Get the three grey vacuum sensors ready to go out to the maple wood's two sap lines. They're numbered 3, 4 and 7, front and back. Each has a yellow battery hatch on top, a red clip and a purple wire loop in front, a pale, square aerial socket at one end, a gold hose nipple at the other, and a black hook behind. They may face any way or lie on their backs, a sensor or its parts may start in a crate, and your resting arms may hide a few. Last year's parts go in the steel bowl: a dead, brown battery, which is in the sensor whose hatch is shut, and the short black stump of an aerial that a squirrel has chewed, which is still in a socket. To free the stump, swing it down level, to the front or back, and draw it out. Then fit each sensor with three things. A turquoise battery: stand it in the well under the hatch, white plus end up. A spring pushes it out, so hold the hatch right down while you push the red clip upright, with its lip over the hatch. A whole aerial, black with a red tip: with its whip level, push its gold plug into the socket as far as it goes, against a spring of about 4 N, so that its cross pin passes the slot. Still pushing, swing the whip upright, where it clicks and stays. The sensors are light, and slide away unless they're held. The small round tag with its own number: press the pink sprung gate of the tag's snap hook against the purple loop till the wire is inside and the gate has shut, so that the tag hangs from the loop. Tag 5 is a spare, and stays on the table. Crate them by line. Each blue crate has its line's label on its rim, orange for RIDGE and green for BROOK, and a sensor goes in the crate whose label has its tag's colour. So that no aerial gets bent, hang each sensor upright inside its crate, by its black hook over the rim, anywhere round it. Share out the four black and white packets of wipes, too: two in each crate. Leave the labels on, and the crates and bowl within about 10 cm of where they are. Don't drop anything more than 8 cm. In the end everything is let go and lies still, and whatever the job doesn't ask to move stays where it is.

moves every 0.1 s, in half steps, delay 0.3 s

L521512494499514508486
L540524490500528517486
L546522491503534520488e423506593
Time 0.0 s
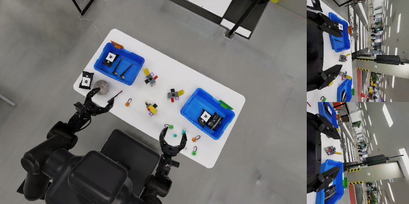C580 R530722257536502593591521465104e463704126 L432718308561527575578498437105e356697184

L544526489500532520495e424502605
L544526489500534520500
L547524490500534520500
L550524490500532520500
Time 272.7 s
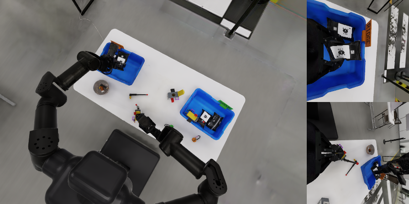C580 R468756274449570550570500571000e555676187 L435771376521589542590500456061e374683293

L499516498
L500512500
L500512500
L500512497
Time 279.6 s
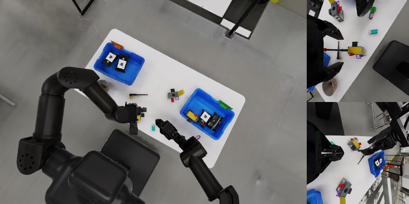C580 R500756265449570550570500571000e560666166 L467757284500598521400500499090e412642301

L510508483
L509508486
L508506487e500520500
L508506487e498522501
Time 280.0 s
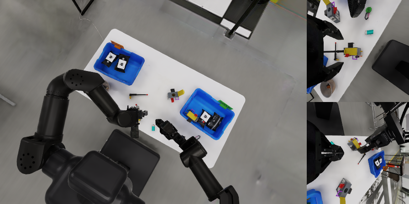C580 R500756265449570550570500571000e560666166 L469759280499598521400499500090e416645300

L506508485
L506504491
L505500496
hold
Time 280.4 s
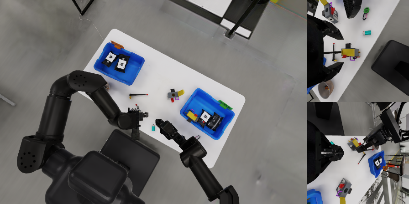C580 R500756265449570550570500571000e560666166 L470761277499598521400499500090e417648300

hold
hold
hold
hold
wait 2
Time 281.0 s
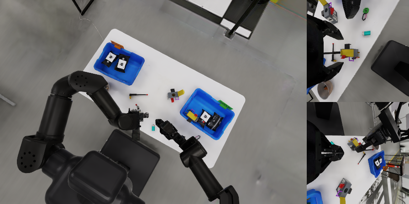C580 R500756265449570550570500571000e560666166 L470761277500598521400500500090e418649300

L500518503
L499532506
L495528504
L497522502
L501522504e491524502
L498522504498500501500e488526501
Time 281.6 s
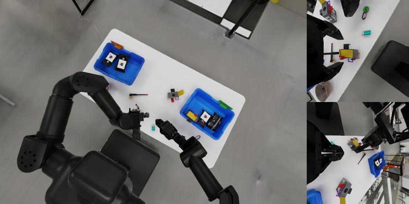C580 R500756265449570550570500571000e560666166 L470765277500598521400500500090e418651299

L497520502
L500514503
L500514503
L498516501
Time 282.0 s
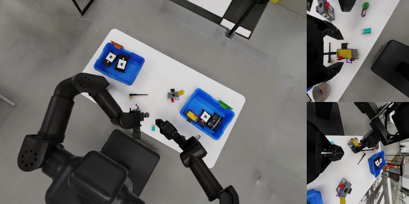C580 R500756265449570550570500571000e560666166 L470769278500598520400499501090e417655299

L498514501
L497508500500500500460
L497504500500500500460e491510502
L498502501500500500460e491508502
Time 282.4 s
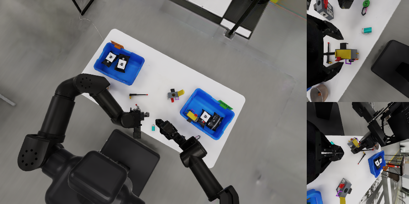C580 R500756265449570550570500571000e560666166 L471772279500598520400500500090e417657299

L497502500499500498460
L497502500500500500460
L499502498500500500460
hold
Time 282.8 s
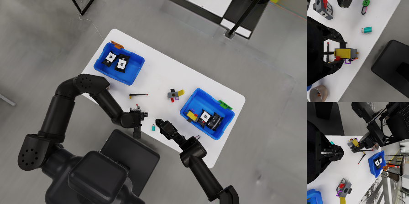C580 R500756265449570550570500571000e560666166 L471772279500598520400500500071e417658299

hold
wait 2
L498468504
L498436507
L505432534502506499490
